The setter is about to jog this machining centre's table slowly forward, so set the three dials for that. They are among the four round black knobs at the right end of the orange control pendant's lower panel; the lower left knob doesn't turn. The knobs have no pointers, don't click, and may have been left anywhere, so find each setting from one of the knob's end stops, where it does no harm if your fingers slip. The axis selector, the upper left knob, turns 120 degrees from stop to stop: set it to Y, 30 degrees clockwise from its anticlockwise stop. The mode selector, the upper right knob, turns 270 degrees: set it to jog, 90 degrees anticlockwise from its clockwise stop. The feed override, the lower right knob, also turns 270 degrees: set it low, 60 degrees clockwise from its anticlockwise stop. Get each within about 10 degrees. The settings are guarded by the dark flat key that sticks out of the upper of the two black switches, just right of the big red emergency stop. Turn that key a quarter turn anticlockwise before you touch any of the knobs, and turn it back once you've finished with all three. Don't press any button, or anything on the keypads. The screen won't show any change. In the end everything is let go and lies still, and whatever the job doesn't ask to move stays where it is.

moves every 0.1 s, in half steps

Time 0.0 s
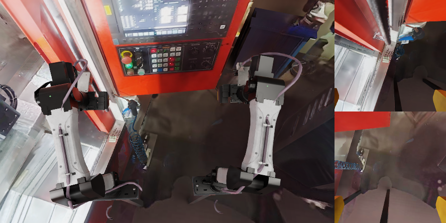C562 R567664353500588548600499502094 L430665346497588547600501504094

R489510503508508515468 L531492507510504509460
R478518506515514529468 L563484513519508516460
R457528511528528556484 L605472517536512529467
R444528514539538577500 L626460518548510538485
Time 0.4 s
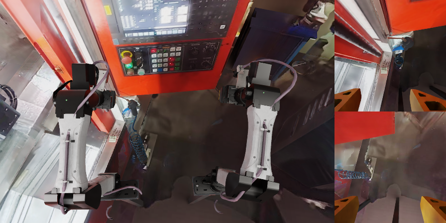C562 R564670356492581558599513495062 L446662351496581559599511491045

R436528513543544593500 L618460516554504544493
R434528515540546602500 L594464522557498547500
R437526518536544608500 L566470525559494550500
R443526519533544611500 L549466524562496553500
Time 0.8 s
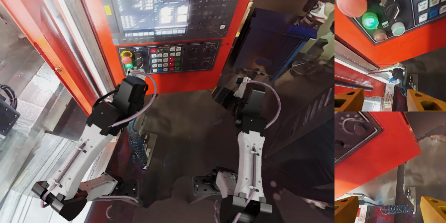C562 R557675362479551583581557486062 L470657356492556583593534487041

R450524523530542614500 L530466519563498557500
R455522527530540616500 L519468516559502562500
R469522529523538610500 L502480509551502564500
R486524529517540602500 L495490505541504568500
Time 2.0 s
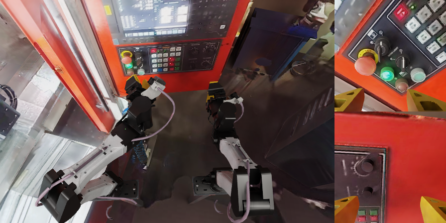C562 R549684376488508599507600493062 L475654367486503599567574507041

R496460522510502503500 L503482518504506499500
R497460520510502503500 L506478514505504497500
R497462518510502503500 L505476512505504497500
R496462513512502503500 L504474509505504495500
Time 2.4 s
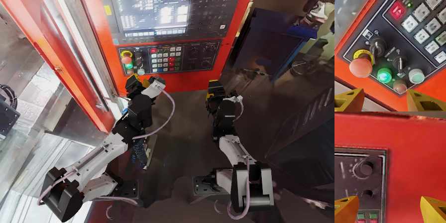C562 R549684378488508599507600493062 L476656369486504599567574506041

R497460512512502503500 L502472507505504495500
R495462509510500503500 L503470505507504496500
R495464509508500502500 L503472503507502496500
R495464509510500503500 L503474503505502497500
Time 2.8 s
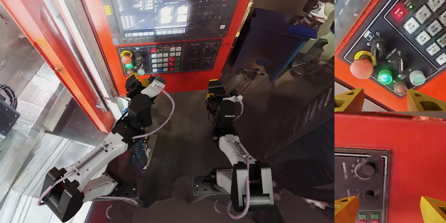C562 R549683378488507599507600494062 L476655369487504599567574506041

R495464509510500503500 L503476503
R495466509508500502500 L503476503
R495466509508500502500 L503476503
R495464509510500503500 L503476503
R495466509510500503500 L503476503
R495466509508500502500 L503476503
R496466507508500502500 L503478503
R496464507508500502500 L503478503
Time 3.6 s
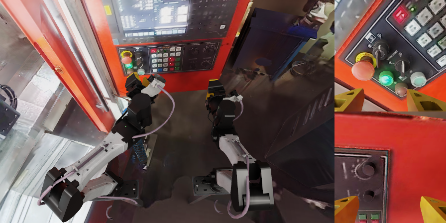C562 R549683378488507599507600494062 L476654369487503599567574507041

R496466507508500502500 L501482502
R496464507510500503500 L501486502
R495462509510500503500 L502486501
R496462507510500503500 L501486502
R496462507510500503500 L501486502
R495462509510500503500 L502486501
R496462507510500503500 L501486502
R496462507510500503500 L501486502
R495462509510500503500 L501486502
R496462507510500503500 L501486502
R495462509510500503500 L501486502
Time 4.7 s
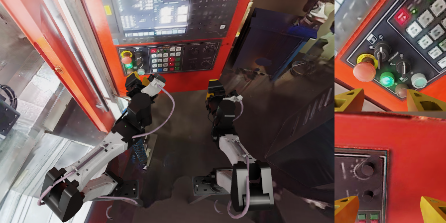C562 R549683378488507599507600493062 L476653369487503599568573507041

R496462507510500503500 L502488501
R496462507510500503500 L502494501
R496462507510500503500
R495462509510500503500
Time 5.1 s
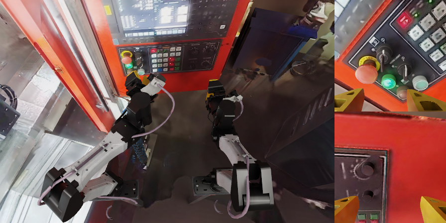C562 R549683378488507599507600494062 L476652369488502599568573507041

R495462509510500503500
R496470507508500502500
R496476505506500502500
R496476505506500502500
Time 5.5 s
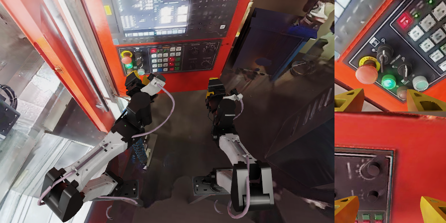C562 R549681379488505599506600496062 L476652369488502599568573507041

R499480504
R499484502
R499484502
R499484502 L497498518
R499484502 L494494536502500499500
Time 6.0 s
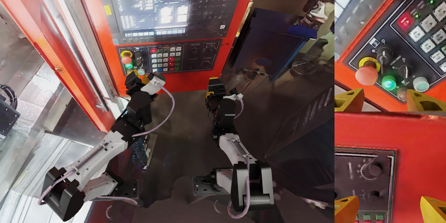C562 R549681379488505599506600496062 L476652371487502599568573507041

R499484502 L493492548
R499486502 L497492549502504499500
R499488502 L498488543503506497500
R499492502 L500488537503506497500
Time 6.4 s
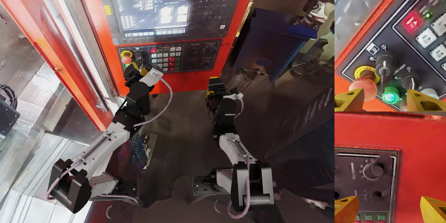C562 R549680379488504599506600496062 L474651378487502599568573507041

R499492502 L503488528503504497500
R500492500 L502490521
R498492508502502507500 L503492513503504497479
R498492514501502513500 L500494506503502497479
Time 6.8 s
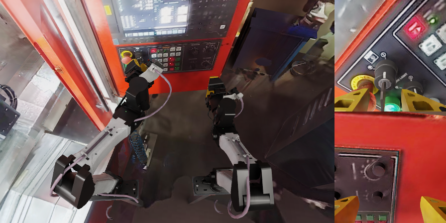C562 R548679380488504599505600497062 L474651382488502599568573506026

R497490526500502521500 L501494502503502497470
R497490534499502527500 L501494502503500497479
R494490538497500532500 L499494502507500452500
R494490538499500535500 L501496502513500410500
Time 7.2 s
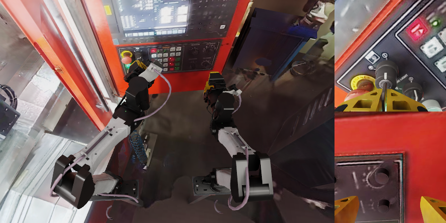C562 R548677385488503599492600496062 L474650383489502599574567507003

R494490536499502535500 L502496501517500372500
R494492536497502532500 L502496501519500352500
R497492534497502532500 L501496502521500342499
R497492532498502531500 L499496502520500338499
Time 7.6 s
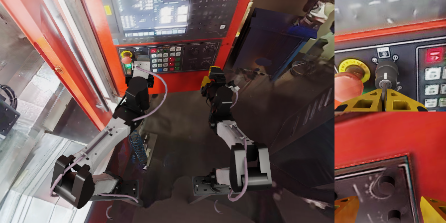C562 R547676391489502599476597495062 L474651383489502599599506511003

R498494531498502529500 L499496502521500336499
R496494530498500529500 L499496502521500336499
R496494528499500527500 L499496502517500380499
R495496526499500525500 L498496501511500424499
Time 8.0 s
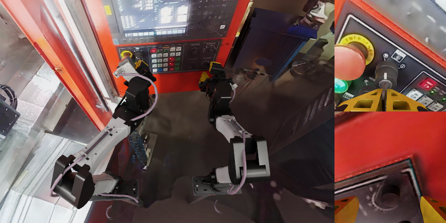C562 R546675396489501599463593495062 L475651383489502599580441510002

R497498518500500516500 L498496501506500462499
R497502510499502510500 L498496501503500480499
R499502504 L498496501503500488499
R499502504 L498496501504500493499
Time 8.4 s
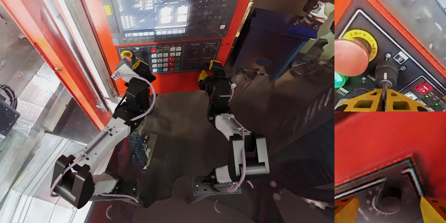C562 R546674397490501599458591495062 L475651383489502599573433509002

R501502504 L498496501
R501502504 L498496501
L498496501
L498496501
L498496501
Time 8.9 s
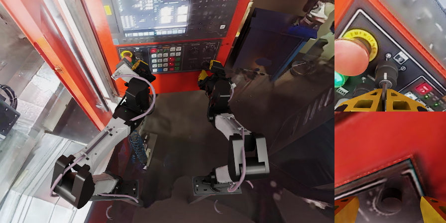C562 R546674397490501599458591495062 L475651383489502599573432509002

L498496501
L498496501
L498496501
L498496501
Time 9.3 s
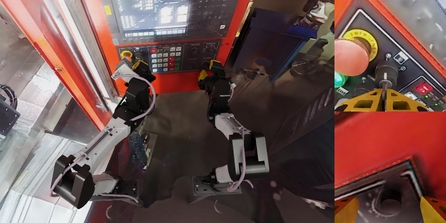C562 R546675397490501600458591495062 L475651383489502599573432509002

R498500501500498500468 L498496501
R499502502500498500468 L498496501
R498502501500500500468 L498496501
R498502499500500500483 L498496501
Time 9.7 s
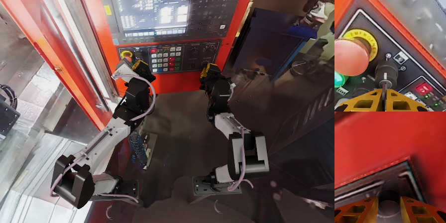C562 R546675398490501599458591495021 L475651383489502599573432509002

R500498500500500500492 L498496501
R501498498500500500493 L498496501
R501498498500500500493 L498496501
R500498500500500500493 L498496501
R501498498505500454490 L498496501
R501498498511502408490 L498496501
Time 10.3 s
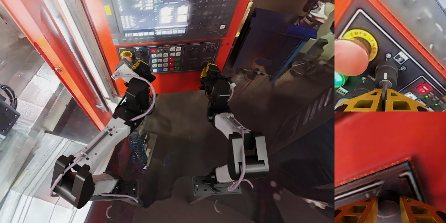C562 R546675398490501599465594495021 L475651383489502599573432509002

R500496500514502369490 L498496501
R500498500516502347490 L498496501
R501498498518502337490 L498496501
R500500500500500500490 L498496501
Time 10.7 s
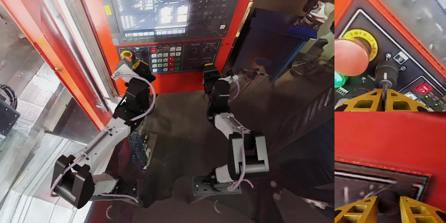C562 R546675398490501600519598501021 L475651383489502599573432509002

R500500500500500500504 L498496501
R501500498499500510500 L498496501
R501500496501500496490 L498496501
R500500494
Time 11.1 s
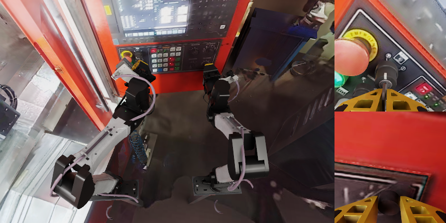C562 R546675398490501600515599501021 L475651383489502599573432509002

R502500494 L498496501
R502500494503500468504 L498496501
R502500494506502440500 L498496501
R502500494509502415490 L498496501
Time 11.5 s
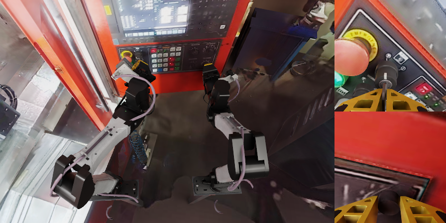C562 R546675398490501600523597501021 L475651383489502599573432509002

R502500494510502403490 L498496501
R502500494509502417490 L498496501
R500502494506502433490 L498496501
R500500494505500454490 L498496501
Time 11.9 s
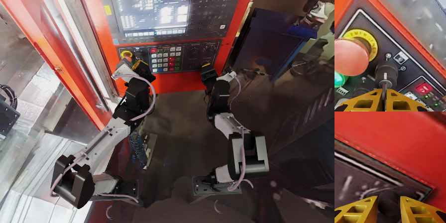C562 R546675398491500600548587504021 L475651383489502599573432509002

R500500494504500464490 L498496501
R502500494502500469490 L498496501
R500502494502500471490 L498496501
R500500494501500473490
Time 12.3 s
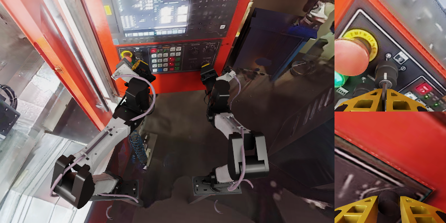C562 R546675398491500600552585505021 L475651383489502599573432509002

R502500494503500476504 L498496501
R502500494503500476500 L498496501
R500500494503500476490 L498496501
R500502494502500480490 L498496501
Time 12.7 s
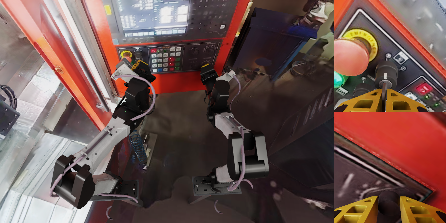C562 R546675398491500600554584505021 L475651383489502599573432509002

R502502494502500480490 L498496501
R502502494502500480504 L498496501
R500502494502500480500 L498496501
R500502494502500480490 L498496501
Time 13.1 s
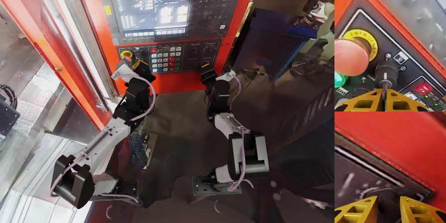C562 R546675398491500600555584505021 L475651383489502599573432509002

R500502494501500482490 L498496501
R502500494500500484490 L498496501
R500502494500500484504 L498496501
R500500494501500482500 L498496501
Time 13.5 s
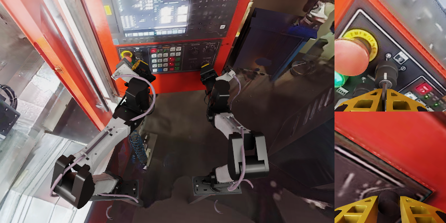C562 R546675398491500600555584505021 L475651383489502599573432509002

R502500494500500484490 L498496501
R500500494497498526490 L498496501
R500500494493498569504 L498496501
R502500494489496607500 L498496501
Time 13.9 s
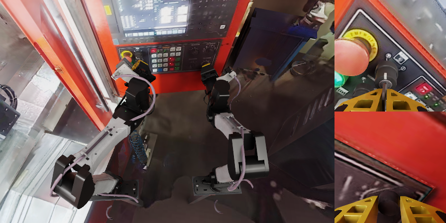C562 R546675398491500600541591503021 L475651383489502599573432509002

R500502494486496631490 L498496501
R500500494485496643490 L498496501
R500500494486496648504 L498496501
R500500494490496609500 L498496501
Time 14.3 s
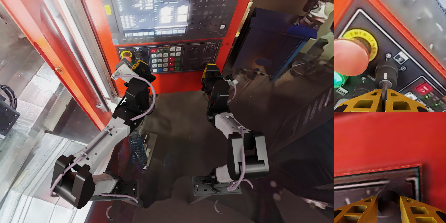C562 R546675398491501600477597497021 L475651383489502599573432509002

R500500494494496567490 L498496501
R500500494497498534490 L498496501
R500498494500498516504 L498496501
R500498494500498508500 L498496501
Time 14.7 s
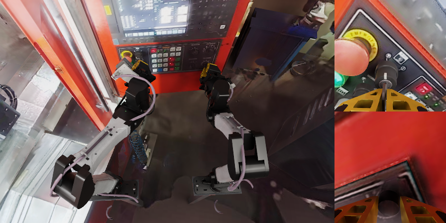C562 R546675398491502600458591495021 L475651383489502599573432509002

R500498494501498504490 L498496501
R500498494 L498496501
R500498494501498502504 L498496501
R500498494501498502540 L498496501
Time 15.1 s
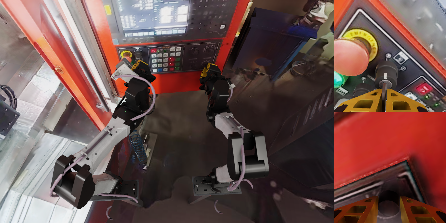C562 R546675398491501600457590495029 L475651383489502599573432509002

R500498494501498502540 L498496501
R500502494500498500523 L498496501
R500504494 L498496501
R500504494 L498496501
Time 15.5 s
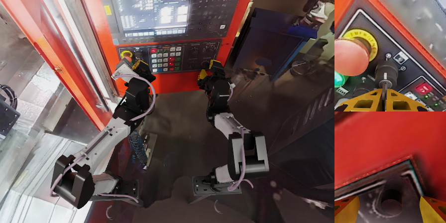C562 R546674398491500600456590496061 L475651383489502599573432509002

R500504494 L498496501
R500506494 L498496501
R501506482 L498496501
R502506469 L498496501
R495494459499498489500 L498496501
R487484451500498479500 L498496501
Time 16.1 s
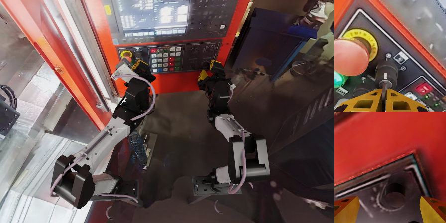C562 R545672395491500600457590496061 L475651383489502599573432509002

R469466454501498467500 L498496501
R461456462501500461500 L498496501
R456444473501502459500 L498496501
R457418482509504459500 L498496501
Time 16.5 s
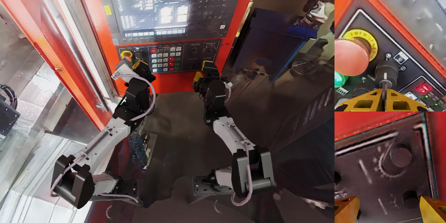C562 R537667391487504599472596492061 L475651383489502599573432509002

R464408488514506458500 L498496501
R470416489512506458500 L498496501
R479438500510506457500 L498496501
R485450508508506457500 L498496501
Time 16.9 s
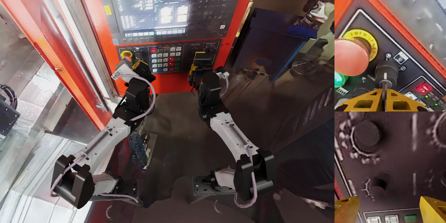C562 R530654391488501599490599498061 L475651383489502599573432509002

R496472515505506458500 L498496501
R498498520503504459500 L498496501
R501512519499504466500 L498496501
R501510517499502475500 L498496501
